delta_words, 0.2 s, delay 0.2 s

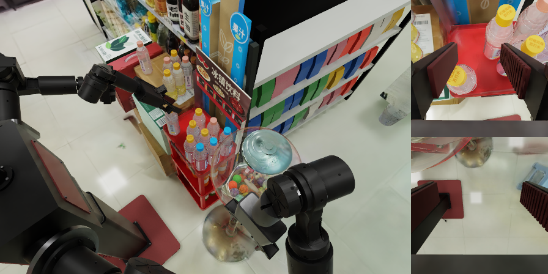R 102 686 106, -1 100 2, 64 2 -77, 86. L -136 797 624, 49 82 29, 51 0 -86, 49. Camera 1038, -1 86 51, 100 1 0

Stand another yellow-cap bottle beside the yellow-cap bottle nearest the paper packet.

L right 45 up 39 near 43 tipaway 0 open 1
